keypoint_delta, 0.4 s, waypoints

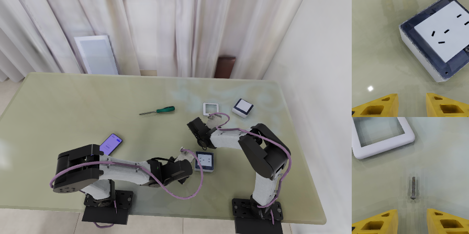R 182 859 475, 34 65 68, 90 -3 -43, 25. L 45 832 277, 48 73 49, 74 -3 -67, 23. Camera 895, 0 84 54, 100 0 0

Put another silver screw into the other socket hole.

R501497507510493501501494502 L507503500540450510541448523
